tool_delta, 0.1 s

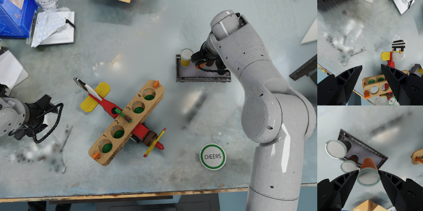R 164 855 507, -13 97 22, -87 0 -49, 52. L -346 789 243, 10 96 24, 59 -26 77, 59. Camera 1026, 0 94 34, 100 0 0

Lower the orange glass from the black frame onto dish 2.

R499503496500500499459 L500500500500500500501
